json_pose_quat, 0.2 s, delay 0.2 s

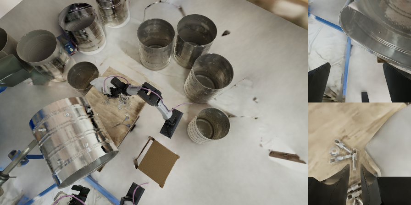R 524 -248 38, 65 57 -50, 69 -72 8, 17. L 275 352 305, 83 -2 -56, -2 -100 0, 87. Camera -9 -16 1324, 14 -27 -95, -88 -48 0
{"right": {"position": [0.524, -0.248, 0.038], "rotation": [0.153, -0.796, -0.341, -0.475], "gripper": 0.017}, "left": {"position": [0.275, 0.352, 0.305], "rotation": [0.005, 0.882, -0.008, 0.471], "gripper": 0.087}}

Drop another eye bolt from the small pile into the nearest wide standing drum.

{"right": {"position": [0.526, -0.247, 0.034], "rotation": [0.155, -0.797, -0.336, -0.477], "gripper": 0.018}, "left": {"rotation": [0.004, 0.882, -0.009, 0.472]}}
